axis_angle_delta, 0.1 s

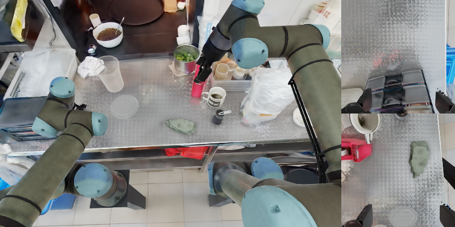R 364 -85 340, 8 33 -94, -98 22 0, 88. L 295 521 142, 11 46 -88, -97 23 0, 87. Camera -140 19 920, 49 1 -87, -3 -100 -2

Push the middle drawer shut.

done
